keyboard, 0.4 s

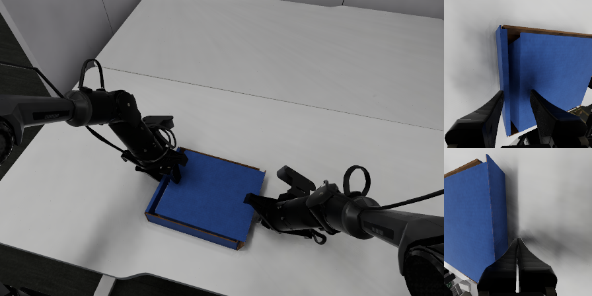R 90 664 288, -40 87 29, 83 48 -29, 0. L -126 628 378, 32 94 -10, 89 -34 -30, 44. Camera 689, 0 81 59, 100 0 0

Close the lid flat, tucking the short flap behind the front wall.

R> f1
